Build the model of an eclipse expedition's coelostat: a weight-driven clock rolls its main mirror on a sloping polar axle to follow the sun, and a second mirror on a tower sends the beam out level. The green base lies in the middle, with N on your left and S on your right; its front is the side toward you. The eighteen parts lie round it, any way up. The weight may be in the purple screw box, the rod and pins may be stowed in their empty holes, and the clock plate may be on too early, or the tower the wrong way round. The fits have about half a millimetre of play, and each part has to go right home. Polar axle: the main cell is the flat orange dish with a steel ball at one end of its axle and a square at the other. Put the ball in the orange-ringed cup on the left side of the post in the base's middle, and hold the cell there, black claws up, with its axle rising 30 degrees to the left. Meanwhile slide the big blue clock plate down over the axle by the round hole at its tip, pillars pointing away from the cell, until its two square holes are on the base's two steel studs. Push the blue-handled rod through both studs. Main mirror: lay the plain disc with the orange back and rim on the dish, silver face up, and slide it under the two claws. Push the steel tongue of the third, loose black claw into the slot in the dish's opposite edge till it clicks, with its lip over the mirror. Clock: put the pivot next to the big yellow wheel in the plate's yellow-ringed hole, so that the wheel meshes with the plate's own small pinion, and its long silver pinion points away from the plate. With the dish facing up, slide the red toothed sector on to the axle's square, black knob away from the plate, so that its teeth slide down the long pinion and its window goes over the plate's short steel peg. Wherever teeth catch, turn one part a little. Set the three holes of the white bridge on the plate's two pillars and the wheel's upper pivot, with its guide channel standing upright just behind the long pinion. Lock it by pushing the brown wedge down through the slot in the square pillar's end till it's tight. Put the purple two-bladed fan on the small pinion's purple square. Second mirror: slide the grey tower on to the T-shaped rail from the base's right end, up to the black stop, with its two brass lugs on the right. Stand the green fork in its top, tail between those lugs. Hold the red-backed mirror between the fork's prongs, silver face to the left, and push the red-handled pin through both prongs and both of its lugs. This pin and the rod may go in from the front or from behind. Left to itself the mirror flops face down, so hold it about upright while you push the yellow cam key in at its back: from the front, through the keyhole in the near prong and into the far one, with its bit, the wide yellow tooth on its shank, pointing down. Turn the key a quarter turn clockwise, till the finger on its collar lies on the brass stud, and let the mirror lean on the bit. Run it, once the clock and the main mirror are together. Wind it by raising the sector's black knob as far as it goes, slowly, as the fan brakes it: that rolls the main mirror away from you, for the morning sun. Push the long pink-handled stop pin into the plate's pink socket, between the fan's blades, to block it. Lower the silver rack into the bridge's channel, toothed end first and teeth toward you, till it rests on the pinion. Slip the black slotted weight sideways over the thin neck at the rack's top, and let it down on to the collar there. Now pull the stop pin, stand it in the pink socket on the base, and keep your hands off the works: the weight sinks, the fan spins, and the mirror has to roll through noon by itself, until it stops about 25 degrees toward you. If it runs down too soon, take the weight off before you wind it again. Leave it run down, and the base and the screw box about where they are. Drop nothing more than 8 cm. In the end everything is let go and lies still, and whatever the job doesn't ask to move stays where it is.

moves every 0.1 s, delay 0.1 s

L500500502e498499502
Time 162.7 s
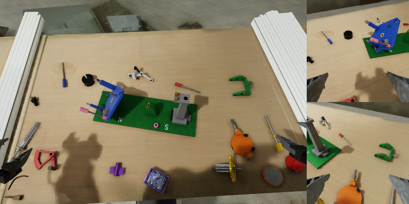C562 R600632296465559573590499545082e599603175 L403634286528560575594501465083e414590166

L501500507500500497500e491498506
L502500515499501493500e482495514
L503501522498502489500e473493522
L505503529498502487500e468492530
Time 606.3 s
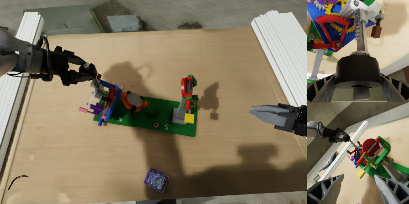C562 R560606300417535544555563555042e615581194 L449628348565571528461500592055e417543263

L501500504
L500500502
hold
hold
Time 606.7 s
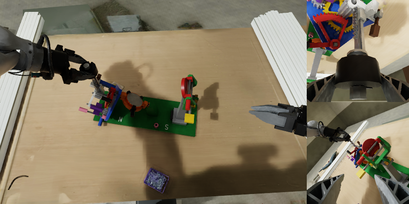C562 R560606300417535544555563555042e615581194 L449628349565571528461500592055e417543264

hold
L500502500
L500503500
L500504500
L500504500
L500504500
L500504500
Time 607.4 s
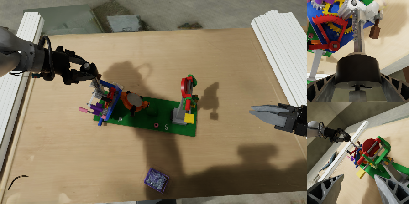C562 R560606300417535544555563555042e615581194 L449630349565571528461500592055e417544264

L500504500
L500504500
L500504499
L500503499
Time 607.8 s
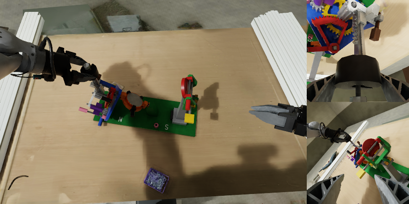C562 R560606300417535544555563555042e615581194 L449631349565571528461500592055e417544265

hold
hold
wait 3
L500501500500500500525
L500500500500500500525
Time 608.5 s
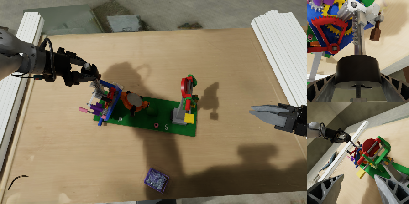C562 R560606300417535544555563555042e615581194 L449631349565570528461500592056e417544265

L496495498500500500521
L492491496
L488489495
L487490495
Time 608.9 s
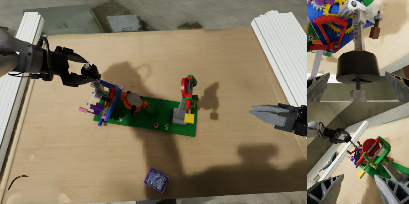C562 R560606300417535544555563555042e615581194 L448629349566570528461499592078e416544263

L486488495
L485486494
L483485494
L483485494
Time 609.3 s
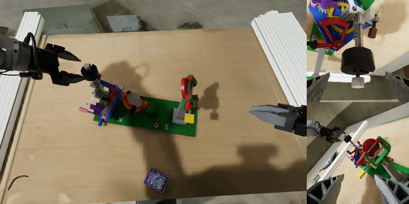C562 R560606300417535544555563555042e615581194 L443624347566570528461500592078e415542260

L489491496
L495497498
L498501499
L499502499
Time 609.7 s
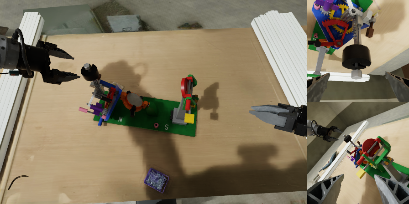C562 R560606300417535544555563555042e615581194 L440620346565570528461499592078e414542258

L499502498
L499502498
L499502499
L498501499
L498501499
L498501499
L498502499
L499502499
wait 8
L496504497497496497500e496503499
L486517489491486488500e485510495
L474533479482474477500e472521489
L467549467474465468500e463531484
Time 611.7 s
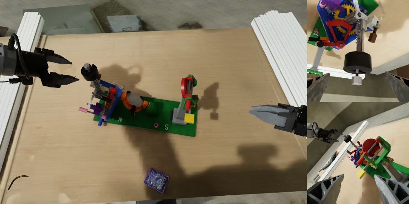C562 R560606300417535544555563555042e615581194 L436624343569565531449513585078e410544256

L469557458470461462500e460538479
L475559453468462460500e462541475
L482553455470465461500e468540475
L490542462477472468500e477533478
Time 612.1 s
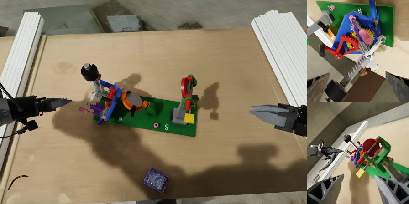C562 R560606300417535544555563555042e615581194 L425646327576543548439571534078e396558249

L496527474486483480500e487522485
L499510489494493491500e495509494
L500501499499498497500
hold
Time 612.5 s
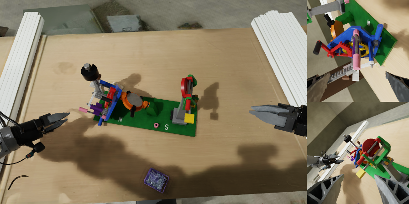C562 R560606300417535544555563555042e615581194 L423655319575534557454588508078e391566243

hold
L500498502
L500498501
L499499501
hold
L504501504500500500485
L509503508501500500485
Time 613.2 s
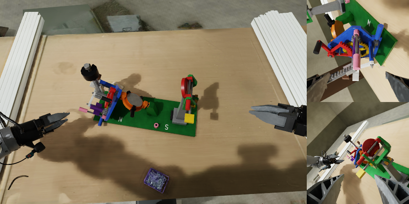C562 R560606300417535544555563555042e615581194 L423655319575534557454589508075e390566243

L512503509501500500475
L512504509500499500483
L511504509500499500482
L512504509501500500490
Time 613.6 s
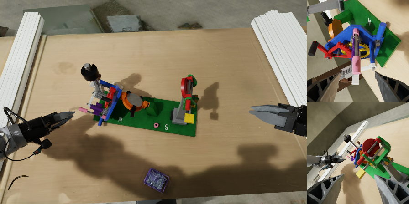C562 R560606300417535544555563555042e615581194 L427657322574534558454588507046e390568244

L512504509501500500494
L512503509
L511503509
L511504509
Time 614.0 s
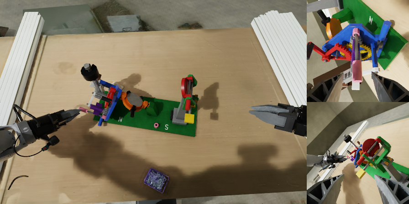C562 R560606300417535544555563555042e615581194 L432659326574534558453588508039e390570246

L511504509
L510504509
L506502505500500500461
L502501502500500500461
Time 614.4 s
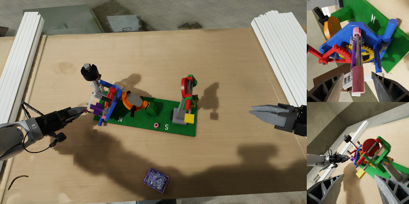C562 R560606300417535544555563555042e615581194 L436660328574534558454588508031e390572248

L500500501501500500476
L500500501501500500486
L500500501500500500486
L500499501500500500486
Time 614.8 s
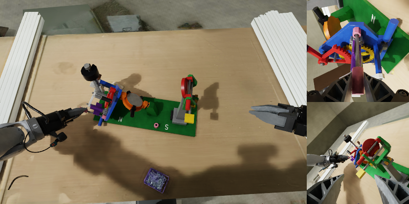C562 R560606300417535544555563555042e615581194 L436661329574533558454588508014e390572249

L495497502
L489494503
L489494503
L489493503
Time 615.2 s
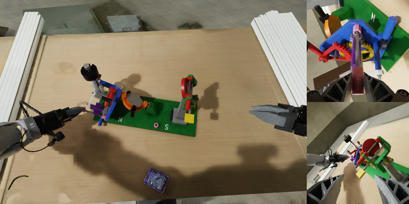C562 R560606300417535544555563555042e615581194 L434660329574533558454589508014e390572248

L487493503
L488493503
L489493503
L488492503
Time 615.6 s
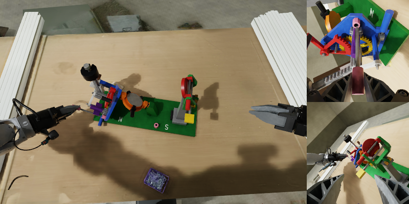C562 R560606300417535544555563555042e615581194 L430657330574534558454589508014e390571248

L490493503
L489493504
L488492503
L489493503
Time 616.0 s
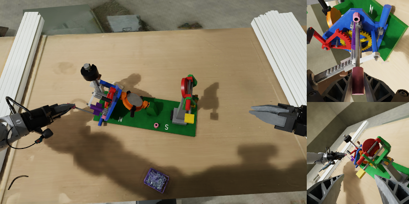C562 R560606300417535544555563555042e615581194 L426655331574533558454589507014e390570247

L490493503
L488493503
L489494503
L494476502
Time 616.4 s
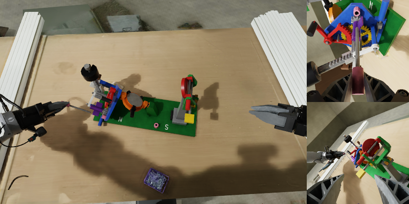C562 R560606300417535544555563555042e615581194 L421653331574533558454589508014e391569247

L499458501
L500446504
L499446503
L499446502
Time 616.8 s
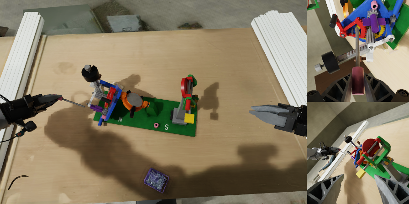C562 R560606300417535544555563555042e615581194 L421638332574534558454589507014e393560243

L500447501
L500468501
L500488501
hold
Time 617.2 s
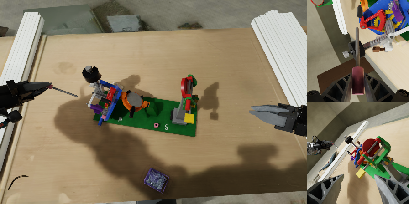C562 R560606300417535544555563555042e615581194 L421622332574534558454588508014e398550239

hold
hold
hold
hold
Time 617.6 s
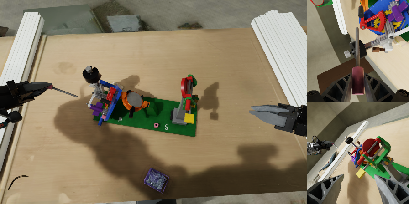C562 R560606300417535544555563555042e615581194 L421622332574533558454588508014e398550239

hold
hold
hold
hold
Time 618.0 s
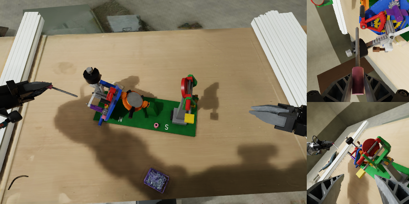C562 R560606300417535544555563555042e615581194 L421622332574533558454588508014e398550239

hold
hold
hold
hold
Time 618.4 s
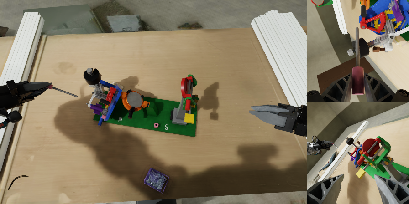C562 R560606300417535544555563555042e615581194 L421622332574533558454588508014e398550239

hold
hold
hold
hold
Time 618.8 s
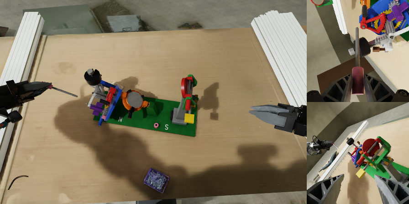C562 R560606300417535544555563555042e615581194 L421622332574533558454588508014e398550239

hold
hold
hold
hold
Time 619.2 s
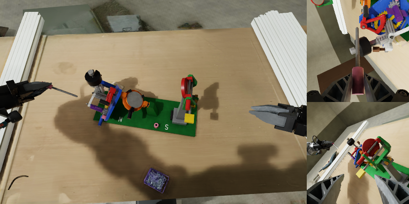C562 R560606300417535544555563555042e615581194 L421622332574533558454588508014e398550239

hold
hold
hold
hold
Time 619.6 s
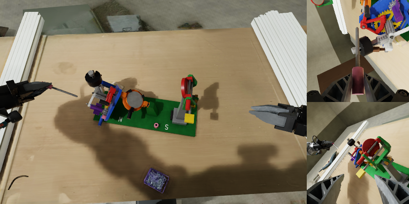C562 R560606300417535544555563555042e615581194 L421622332574533558454588508014e398550239

hold
hold
hold
hold
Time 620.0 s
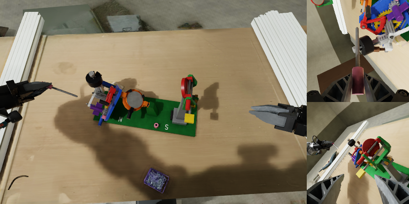C562 R560606300417535544555563555042e615581194 L421622332574533558454588508014e398550239

hold
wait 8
L506498501501502501490e501499500
L522492503503506504490e502496499
L544483505507513508490e505492499
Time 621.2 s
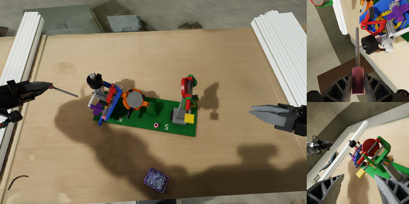C562 R560606300417535544555563555042e615581194 L422622332575534557453588509014e398549239

L565473505511519512490e508489498
L578467502514523516490e510486497
L586463496518526519490e511485496
L588462489522527521490e512484495
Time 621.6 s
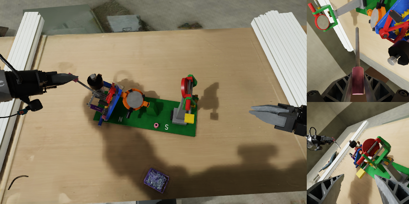C562 R560606300417535544555563555042e615581194 L452611333581544539442570541014e402544238

L585464483524526521490e513484493
L579467478525525521490e513485493
L569472475524522519490e512486492
L557477476522519516490e511488493
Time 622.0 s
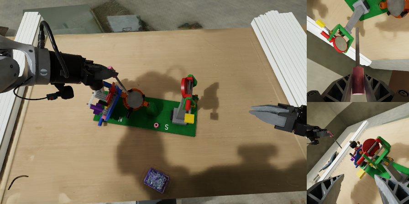C562 R560606300417535544555563555042e615581194 L480600326578555530445537575014e406539236

L542483480518515512490e508491494
L525490487511509507490e505495496
L511496494505504503490e502498498
L503498499
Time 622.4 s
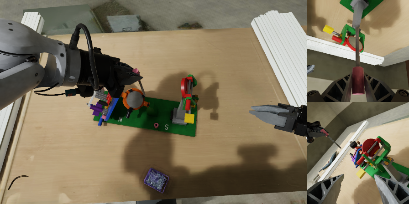C562 R560606300417535544555563555042e615581194 L494595319574561529455513588014e409536234

hold
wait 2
L501507504501500501490e503498504
L501527513501499504490e510495517
L501556521501499508490e520493535
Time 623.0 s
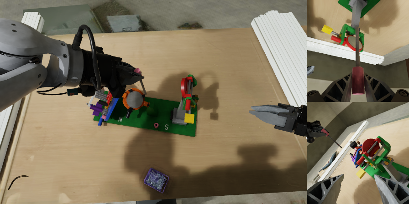C562 R560606300417535544555563555042e615581194 L494597321573561530455510589015e411535236

L504581521501500510490e529495551
L509597513501503510490e537501563
L515603498500506509490e541511568
L520599484498507506490e542520566
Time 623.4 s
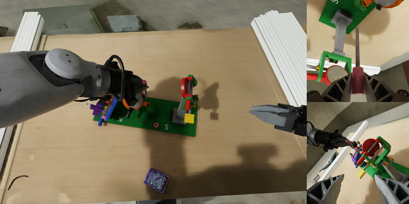C562 R560606300417535544555563555042e615581194 L498626329566567533456499590015e422534255

L523586474497508503490e538526557
L520567471496507501490e531527544
L513542477497504500490e520519527
L504519489e509509511
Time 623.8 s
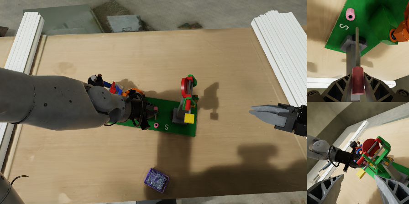C562 R560606300417535544555563555042e615581194 L506655321567570525465499594014e435542275

L500506496
hold
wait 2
L499503500e499503502
L499507500e499506505
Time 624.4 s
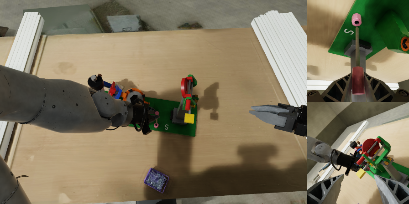C562 R560606300417535544555563555042e615581194 L507658319567570524466500594014e437544277

L499508500e499507506
L500505500e500504504
hold
hold
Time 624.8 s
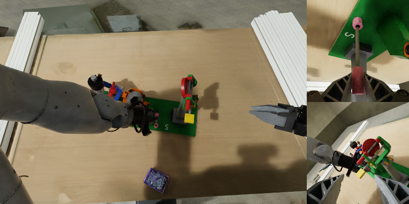C562 R560606300417535544555563555042e615581194 L506661319567570524466500594014e437546278

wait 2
L499501501
L499502501
L500504500
L500503500
L500503500
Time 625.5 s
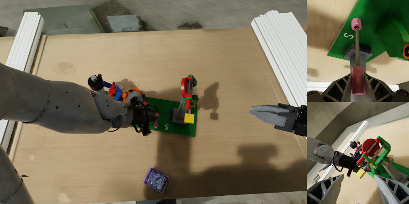C562 R560606300417535544555563555042e615581194 L506662320567570524466500594015e437546279

L500503500
L500504499
L500503500
L500503500
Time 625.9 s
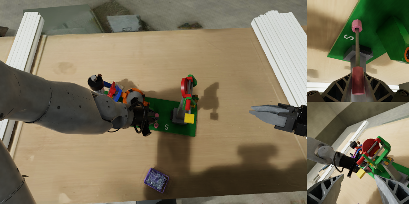C562 R560606300417535544555563555042e615581194 L506663319567570524466500594015e438547280

L500503500
L500503500
L500504500
L500504500
